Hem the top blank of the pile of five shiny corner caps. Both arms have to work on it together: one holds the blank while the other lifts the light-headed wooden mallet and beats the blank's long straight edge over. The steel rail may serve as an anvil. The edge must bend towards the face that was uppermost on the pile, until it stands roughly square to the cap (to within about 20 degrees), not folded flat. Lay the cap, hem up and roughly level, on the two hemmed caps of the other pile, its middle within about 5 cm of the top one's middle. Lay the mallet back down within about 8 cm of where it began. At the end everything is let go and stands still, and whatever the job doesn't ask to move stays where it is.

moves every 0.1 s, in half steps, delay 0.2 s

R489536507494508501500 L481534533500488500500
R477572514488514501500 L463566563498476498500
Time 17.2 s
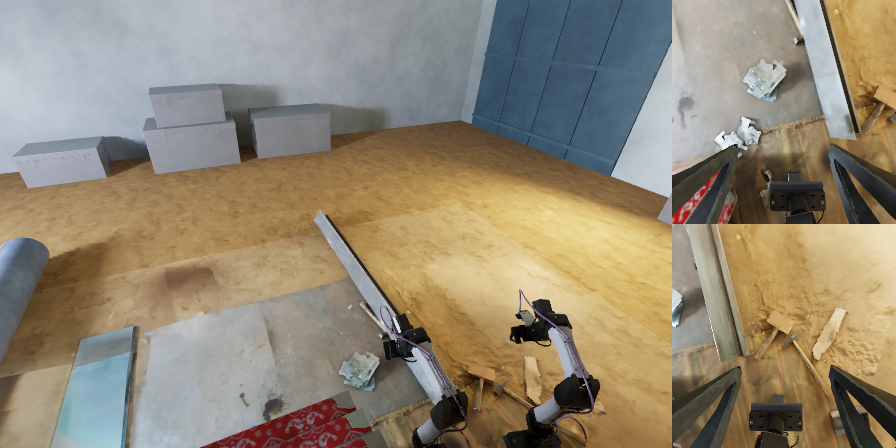C532 R700799500489588546599504515090 L566800480495589545599499512090

R470602518484522503500 L446598590496466498500
R468606523484526503500 L437606605498460498500
R473602532486530501500 L435600611504458500500
R473602536488532501500 L434590613508456503500
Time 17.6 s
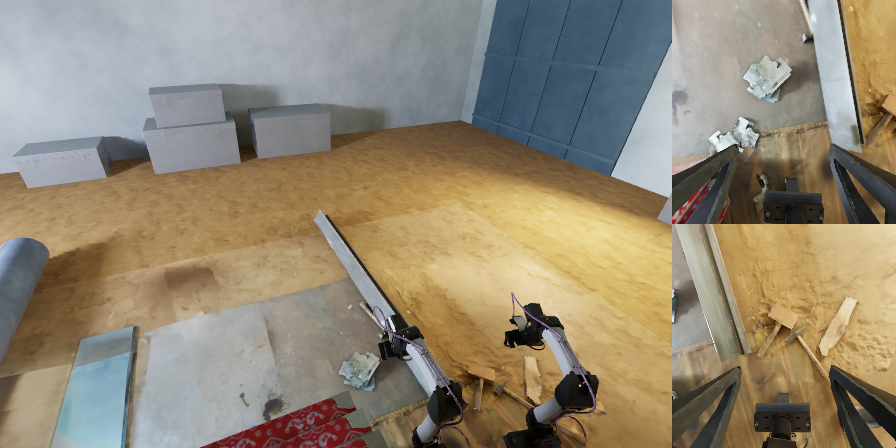C532 R696811501490592539599506511090 L561811488493591541598497522090

R473602536488532501500 L434588613508456503500
R471602534488534501500 L437592611506456502500
R471602534488532501500 L437592609506454502500
R469604532488532501500 L434582613508454505500
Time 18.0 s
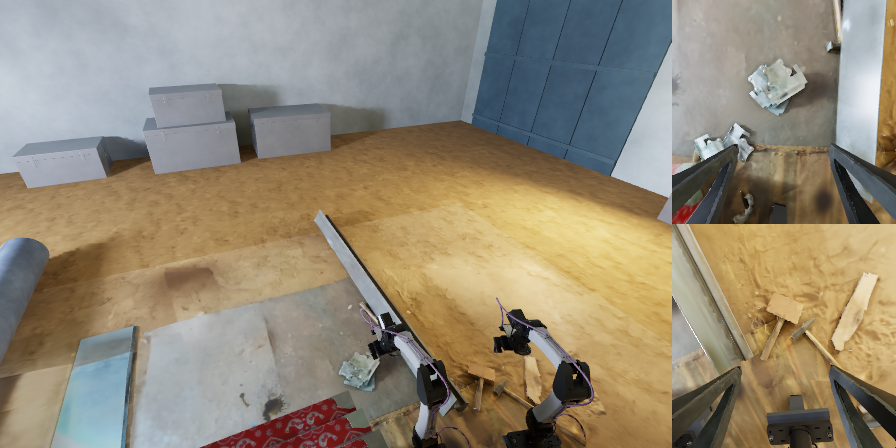C532 R691828504494595530600507498090 L552828504487592537591497541090

R472606528488532501500 L434576615510454505500
R472608526486532501500 L434578613508454505500
R474610522486532501495 L435584607506456504500
R478612520486530501495 L437590601502456504500
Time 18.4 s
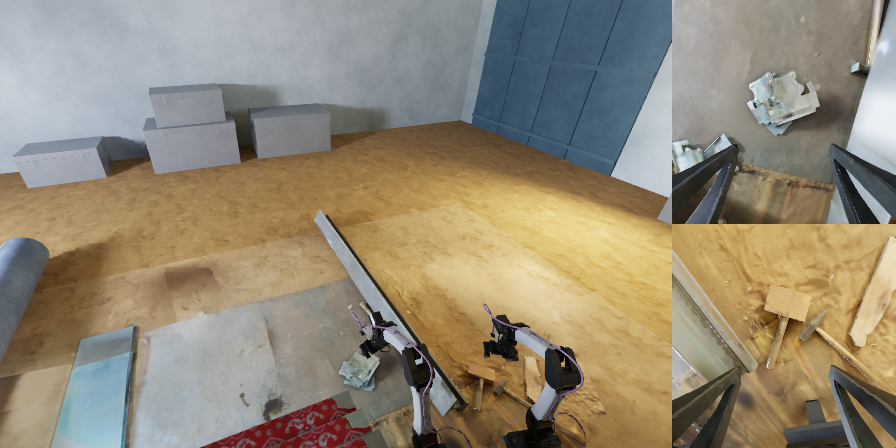C532 R685848508497598520598507482090 L541847523479592532579496562090

R485614513484530501484 L443602584498458500500
R489614509484530501487 L446612570494462496500
R492604503486526501484 L457614535489470491500
R494594498486524501490 L465612509485478489500
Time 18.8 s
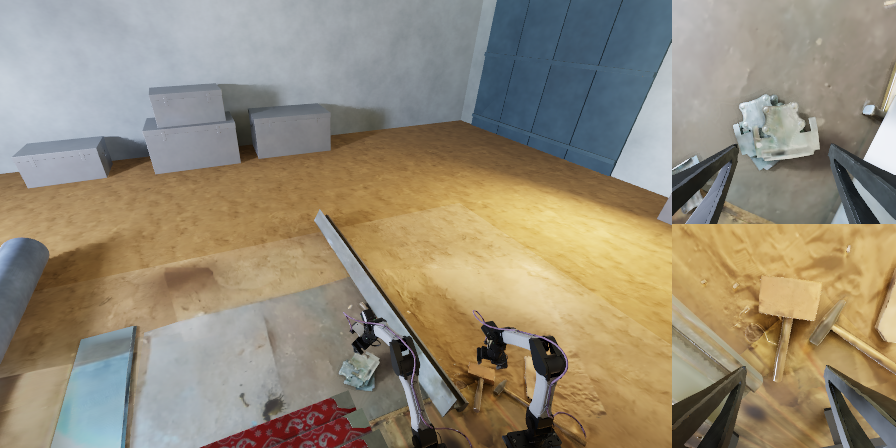C532 R683864511498599512595505470077 L532861539473592530567495574090

R494574496488520503489 L475594486483484489500
R495562494490516503494 L476578480485488489500
R495544492492512503495 L482556478487492489500
R497532492494510501500 L489542483491494491500
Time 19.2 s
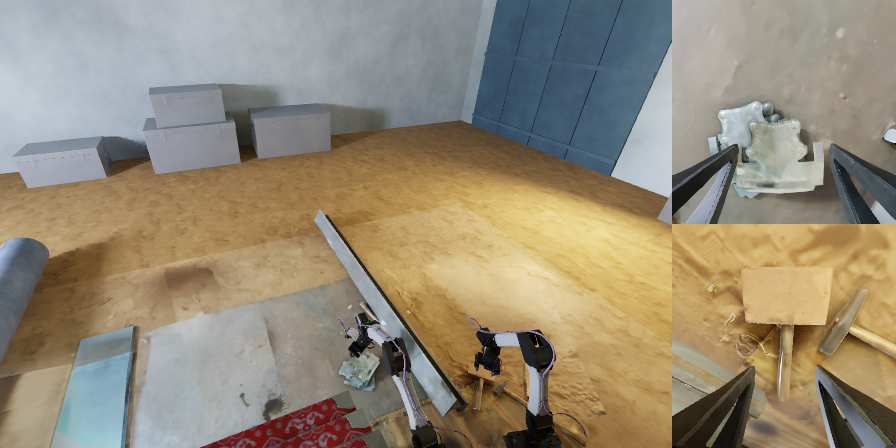C532 R682878512499600506591503460060 L528877545475594524560495580090

R499520490494506501500 L497528484491496493500
R501514486492504499500 L501522484492498495500
R501512484492502499500 L501518484492498495500
R501512482492502499500 L501518484492498495500
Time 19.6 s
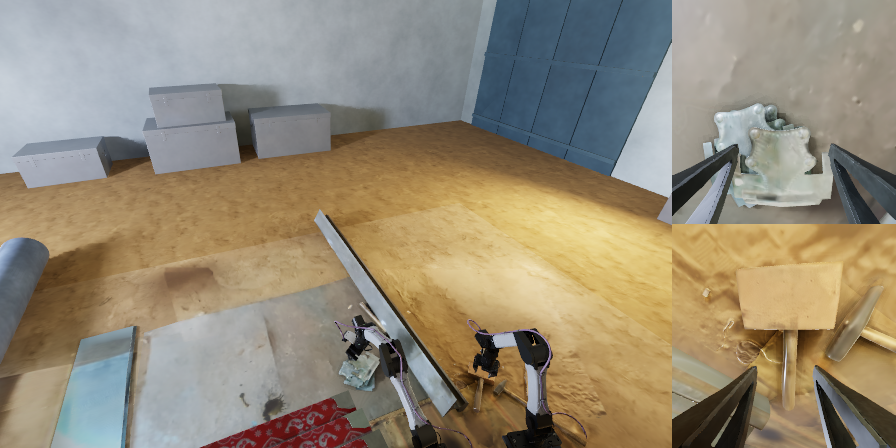C532 R682882513498600507590504456057 L526881545477595522558495581090

R503512482490502499500 L501518484492498495500
R503512482490502499500 L499518484492498497500
R501510482492502499500 L499518486494498498500
R501504486494502500500 L499514488
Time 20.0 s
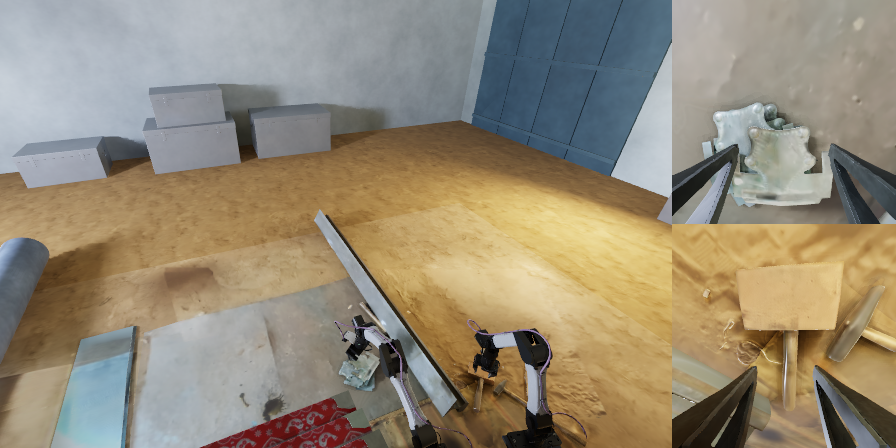C532 R682882513498600506590504456057 L526882544478595522558495581090

R501500490 L499508492
R503500492 L498504496
R500500494 L500504496
L502504496
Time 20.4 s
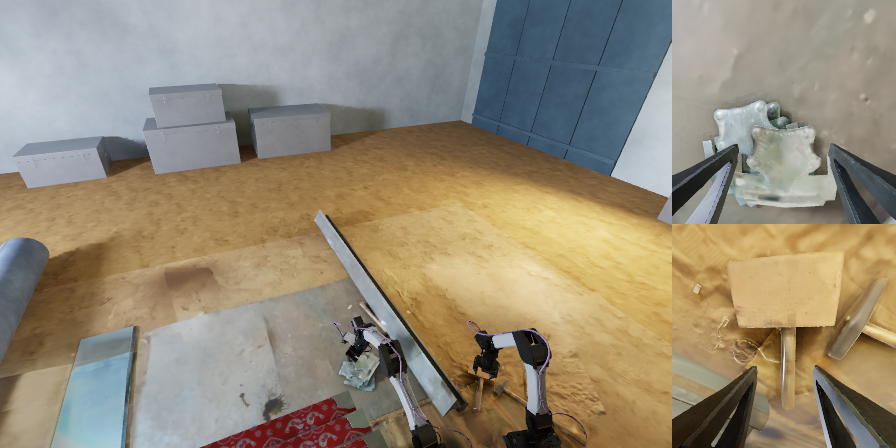C532 R682883511499600504589503455057 L526883543478596520557496582090

hold
L502504498
hold
hold
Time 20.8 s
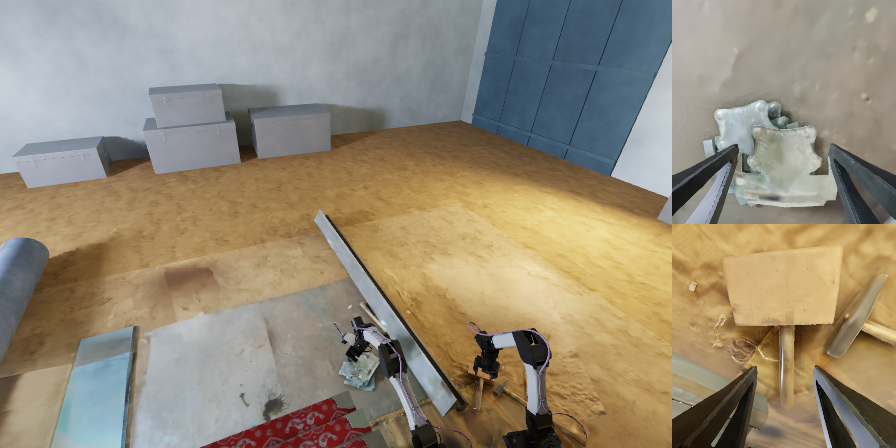C532 R682883510499600503589502455057 L526883543478596520557496582090

hold
hold
hold
hold
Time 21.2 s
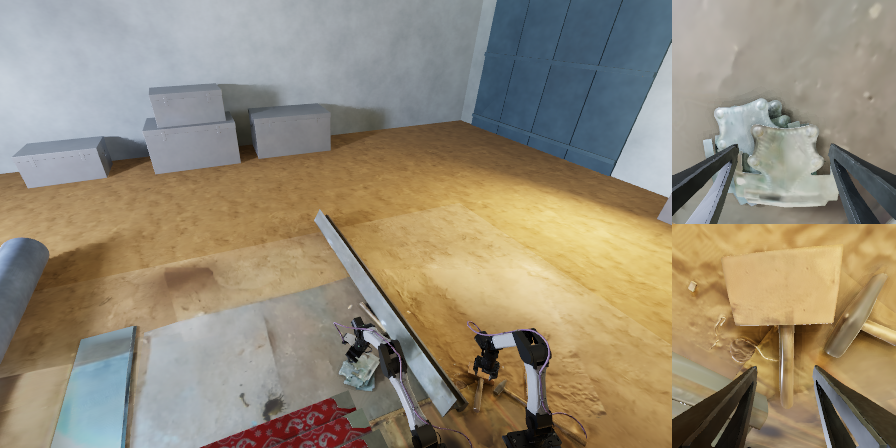C532 R682883510499600503589502455057 L526884542479596519557497582090

R500514502 L489508509500500496500
R502530502 L478518518501498492500
R502546502 L479518516503498492500
R502558502 L486514503500500494500
R500560504502498500500 L499506490
R499554508 L504502498
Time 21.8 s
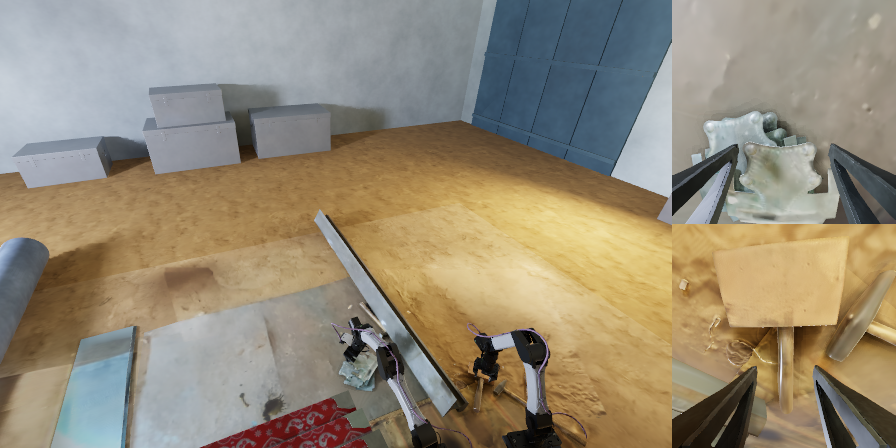C532 R682887509499600502589502455057 L523887545480596520556494582090

R499538512 L506502500
R499532512 L504502502
R499530512 L501504506
R499532508 L502506504
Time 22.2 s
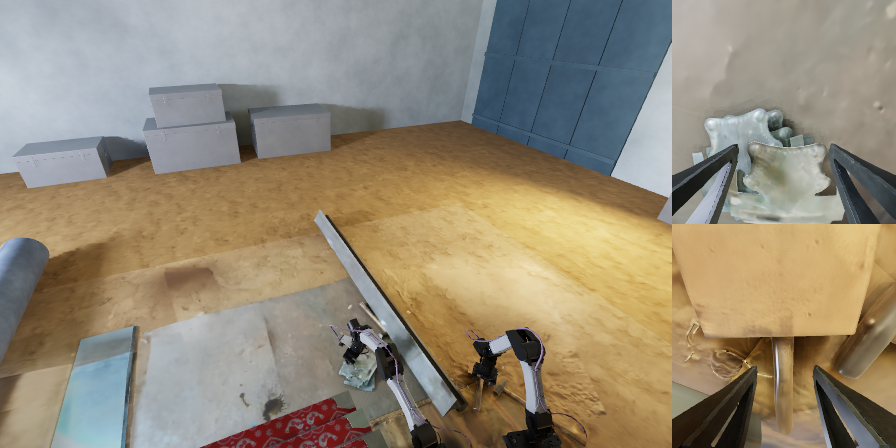C532 R682895509499600501589501455057 L523888544481596519556495583090

R502532504 L502508504
R500528504 L504514504
R500526506 L504516504
R500522506 L504518502
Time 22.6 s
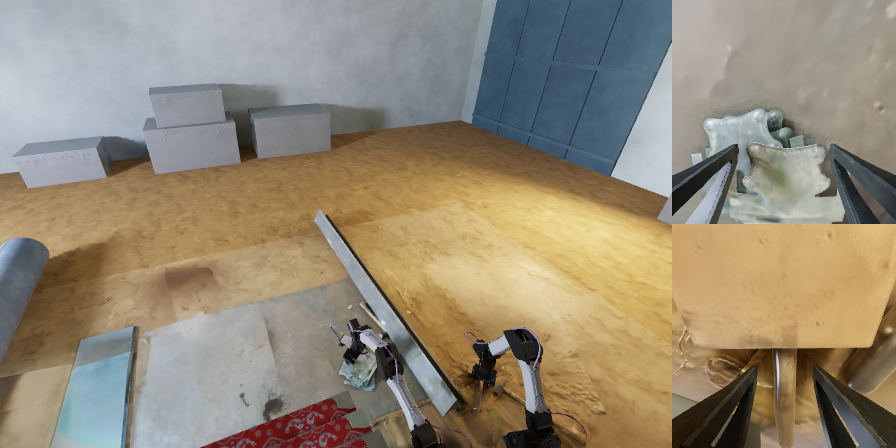C532 R682898509499600502589502455057 L523889544481596519556494583090

R500522506 L504518502
R500520504 L504518502
R502516504 L504514504
R502512504 L504510504
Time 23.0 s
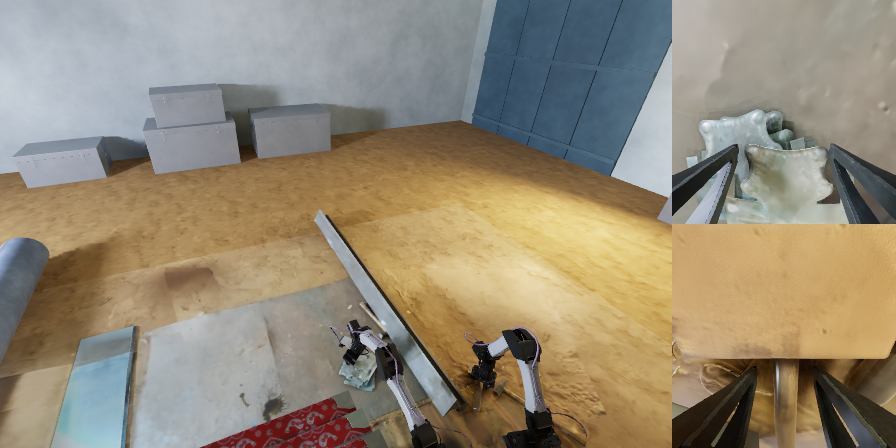C532 R682901509499600503589502455057 L523891544481596519556494583090

R500510504 L504506502
R500510504 L504504502
R500510504 L504504504
R500508504 L504502504
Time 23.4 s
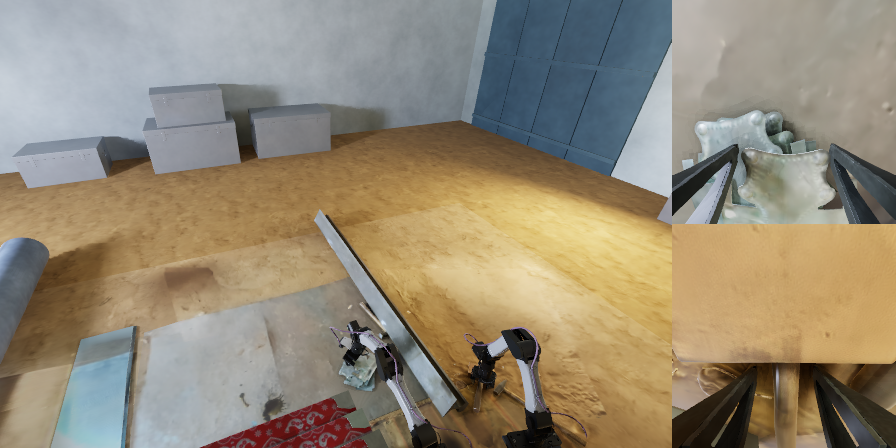C532 R682901510499600503589502455057 L523892544481596519556494583090

R500508502 L504502502
R500508500 L502500504
R500508500 L502498504
R500508500
R500508500
R502508500 L498496502
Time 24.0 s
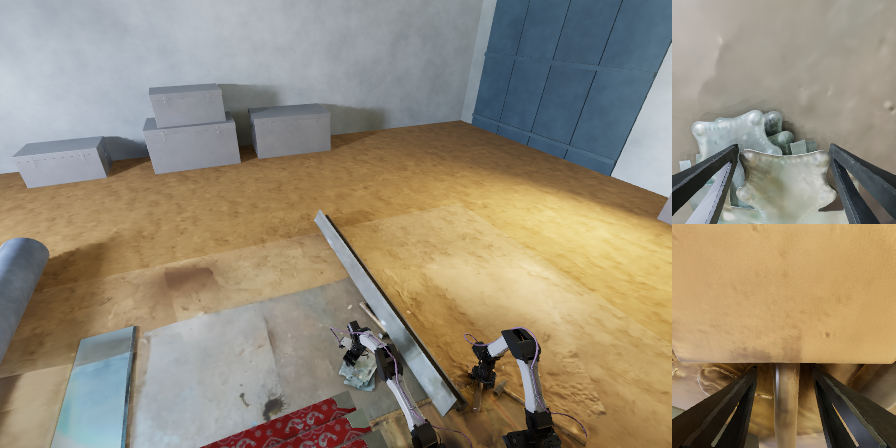C532 R682901510499600503589502455057 L524893544482596519556494583090

R502508500 L498496502
R500508502 L498496502
R500508500 L500496502
R500508500 L500496502
R500508502 L500496502
R500508500 L498496502
R500508500 L498496502
R500508502
R500508500 L500496502
R502508500 L500496502
R502508502
R500508500 L500496502
R500508500
R500504500
R502500500
R500500500500496500460 L498498502500500500470
R500500500500496500460 L498498502500500500470
R500498500500498500461 L500498500500500500475
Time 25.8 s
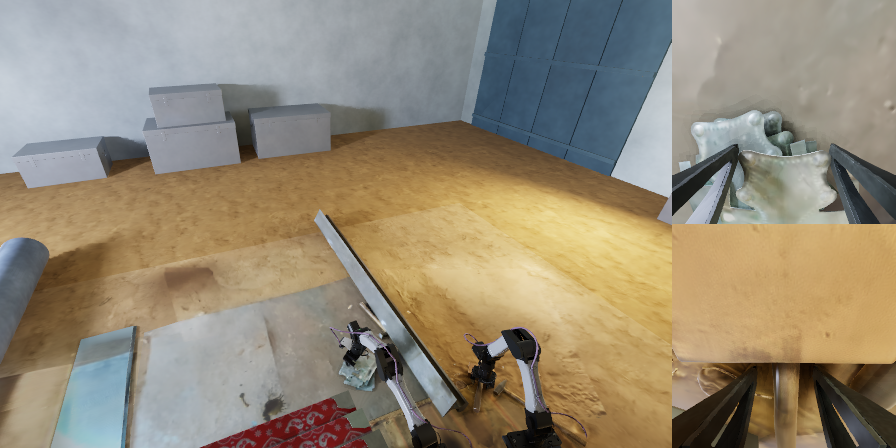C532 R682901510499600503589503455048 L524893544482596519557494582088

R500498500500498500475 L502504498498500500475
R500498500500498500476 L502508494498500500475
R500498500500498500476 L500508494
R500488500 L500490494
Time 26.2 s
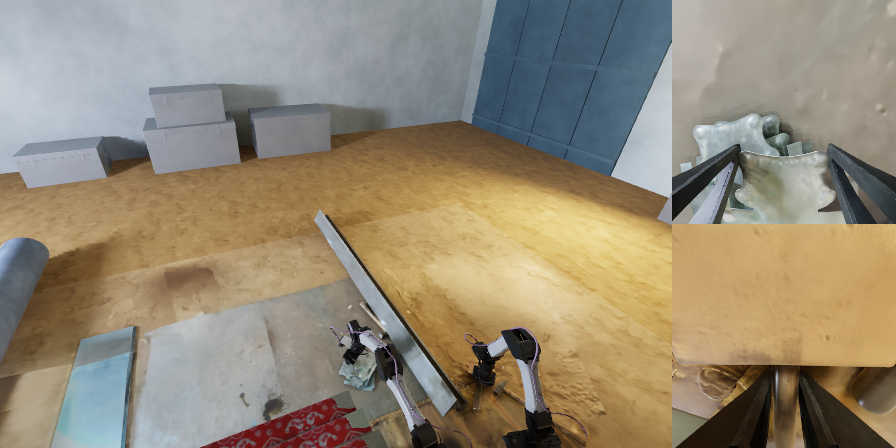C532 R682902510499600503589502455025 L523891545481596521557493582085

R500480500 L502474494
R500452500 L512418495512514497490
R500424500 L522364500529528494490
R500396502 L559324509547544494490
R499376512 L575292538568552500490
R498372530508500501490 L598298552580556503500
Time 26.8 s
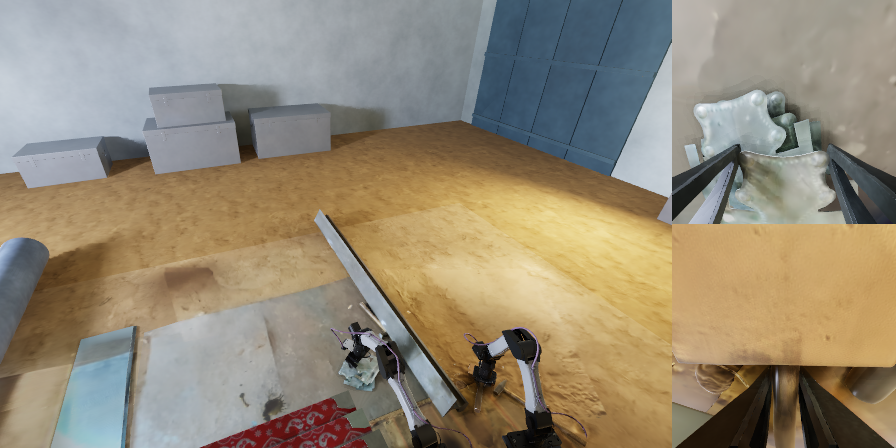C532 R682899508499600500590501456025 L529888539489597519562492578074

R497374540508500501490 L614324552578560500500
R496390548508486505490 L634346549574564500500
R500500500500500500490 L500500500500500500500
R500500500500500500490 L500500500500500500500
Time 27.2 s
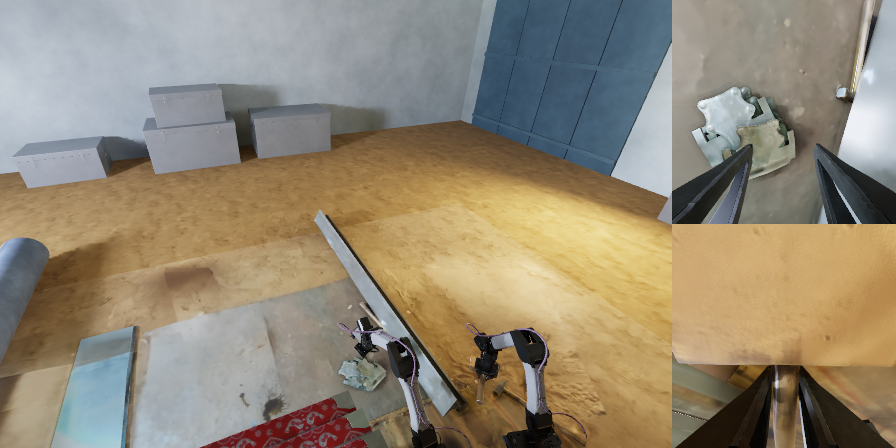C532 R682885510499600500590501457025 L542862539499587549577470556060

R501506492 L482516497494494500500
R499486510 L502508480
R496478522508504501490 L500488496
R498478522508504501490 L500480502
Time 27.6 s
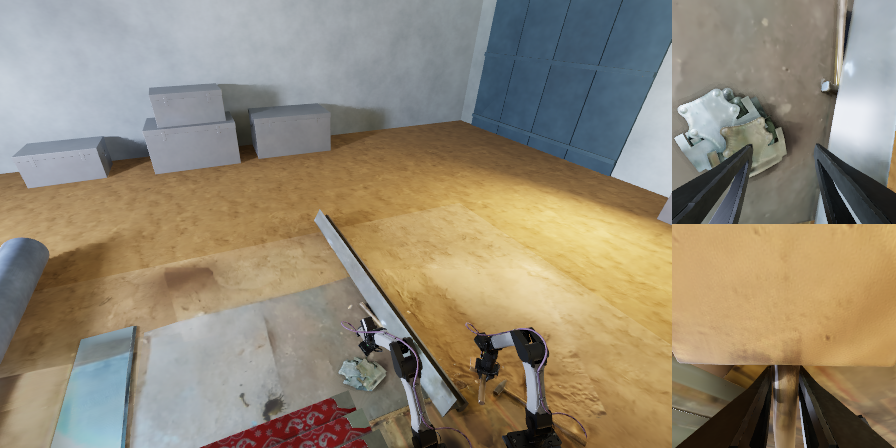C532 R682886509499600497591500459025 L546862539502586550580468552060

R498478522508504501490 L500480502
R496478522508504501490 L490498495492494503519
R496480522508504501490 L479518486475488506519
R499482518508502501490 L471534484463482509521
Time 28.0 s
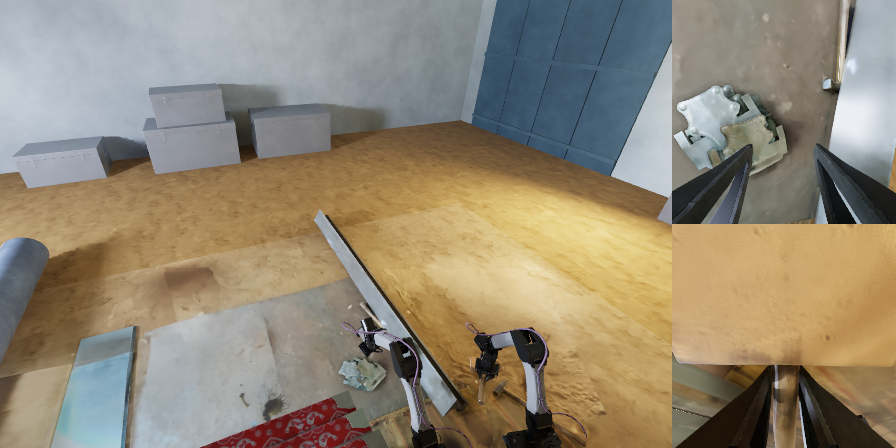C532 R682886509498600497591500459025 L546863539502587550579468552064

R499484512 L468556479455480508511
R500486506 L475582464445478507506
R500488506 L482592454439478505500
R502492504 L490582457443478505500
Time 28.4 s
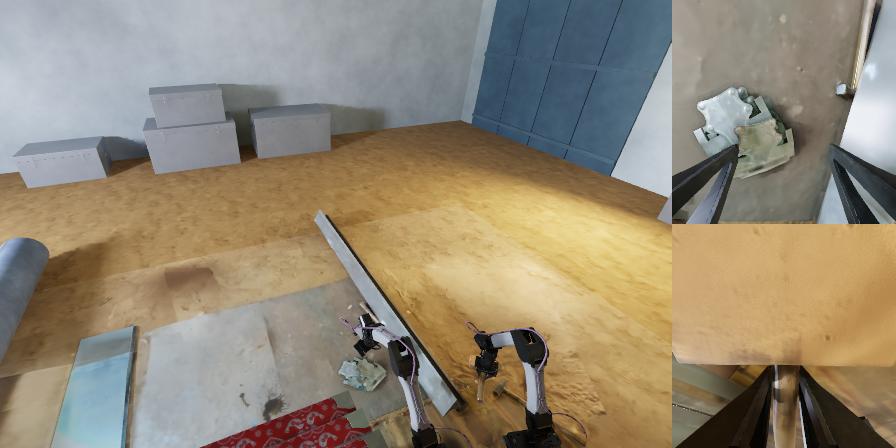C532 R682885511498600499591501458025 L541865540495592539577478560089

L495568459449482506500
L499552460455484506500
L499542462461486505500
L501534464468490503500
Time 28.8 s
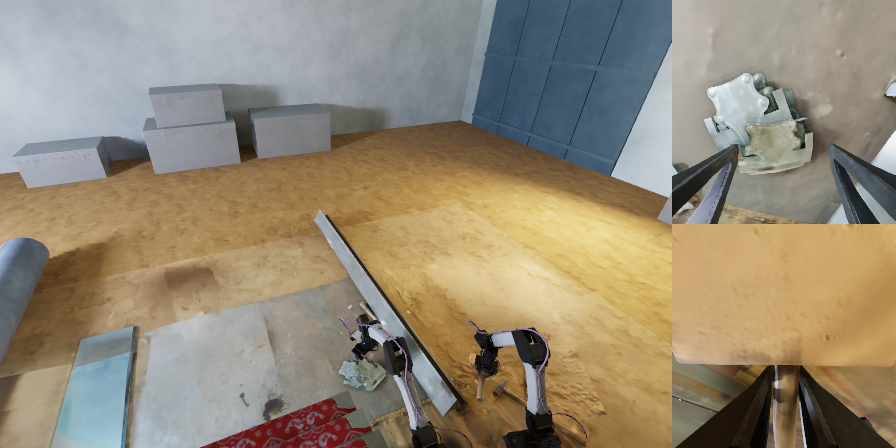C532 R682883511498600501591502458025 L537876538490598515571496571089

L503530466474492502500
L505524468480494502500
L506520474484496501500
L506516480488498501500
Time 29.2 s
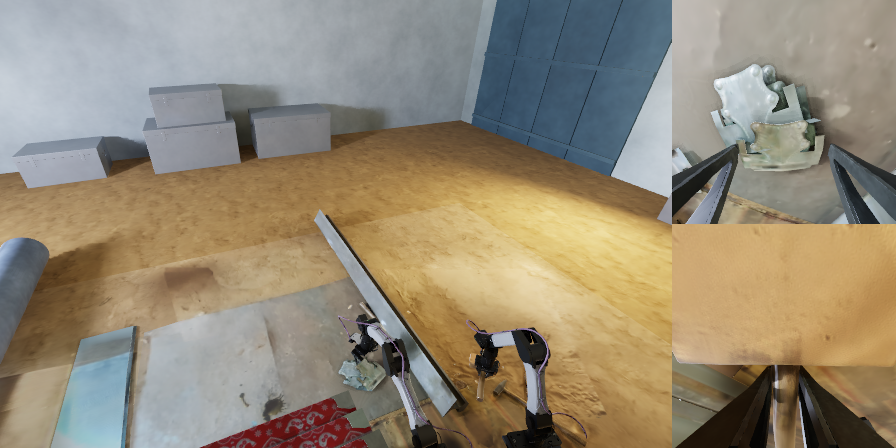C532 R682883511498600501591502458025 L536879536488599507568503573089

L507516485490498501500
L505516486490498501500
L505516488490498501500
L505516490492498501500
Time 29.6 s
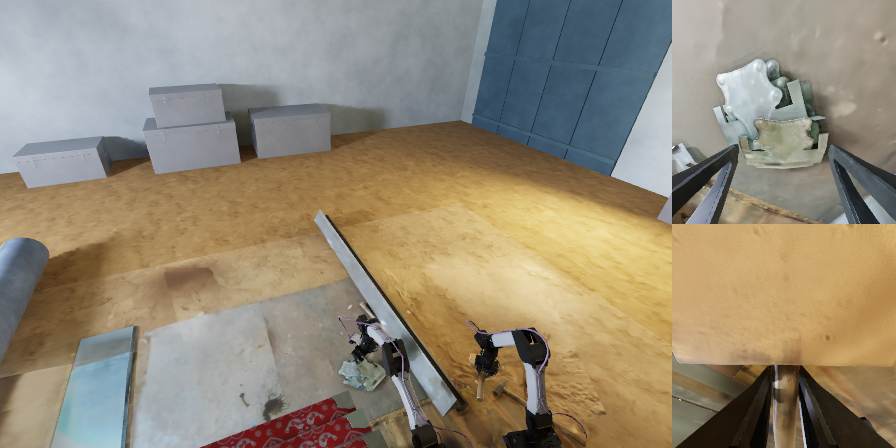C532 R682883511498600501591502458025 L537879535488599504567505574089

L505512490494500501500
L502504494
L500502496
L500502496
